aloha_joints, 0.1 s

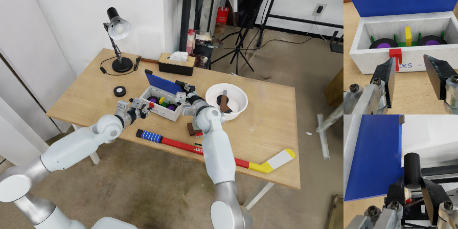R joints -101 -69 76 59 66 7 -25, 762 -23 224, 79 57 -23, 33 -7 94, 21. L joints 83 57 -76 -91 -159 31 -31, 640 119 145, 85 -18 -50, -21 -98 0, 33. Camera 30 -184 952, 58 17 -79, 28 -96 0
[1.453, 1.003, -1.326, -1.592, -2.770, 0.533, -0.540, 0.33, -1.761, -1.212, 1.335, 1.032, 1.151, 0.128, -0.434, 0.21]

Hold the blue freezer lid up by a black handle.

[1.453, 1.003, -1.326, -1.592, -2.770, 0.533, -0.540, 0.34, -1.781, -1.211, 1.365, 1.012, 1.129, 0.123, -0.449, 0.00]
